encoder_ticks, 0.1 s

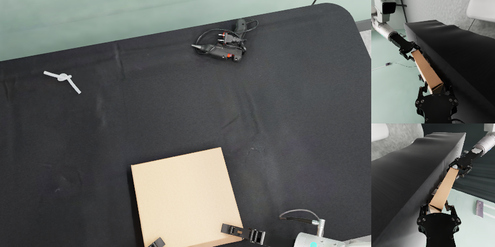R joints 64 69 -121 -119 -50 12 -11, 294 -87 44, 46 75 -47, 9 50 86, 52. L joints -46 72 101 -118 56 6 6, 294 88 44, 45 -75 -48, -8 50 -86, 50. Camera 173 42 976, 37 -8 -92, -21 -98 0
2782,2835,666,695,1480,2185,1926,52,1527,2873,3194,705,2682,2119,2119,50

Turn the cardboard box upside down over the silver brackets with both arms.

2780,2841,663,697,1475,2181,1921,48,1565,2876,3156,711,2693,2104,2127,54
